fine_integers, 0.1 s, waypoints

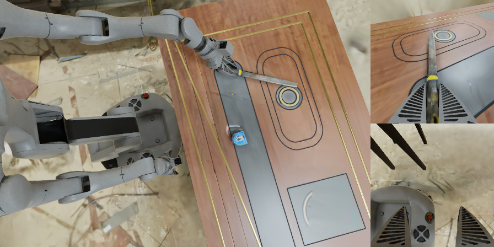R 242 -257 -268, 21 0 -98, 0 -100 0, 119. L 625 79 29, 62 -32 -72, -46 -89 0, 28. Base. Camera 311 -251 1003, 4 15 -99, 97 -25 0
24163,-25711,-26822,31200,22,3357,11920,62502,7933,2860,26747,-6494,10873,2826,0,0,0

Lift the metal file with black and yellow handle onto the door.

24236,-25805,-26774,31188,12,3485,11920,62717,8027,2723,26690,-6732,10887,0,-79,-49,0
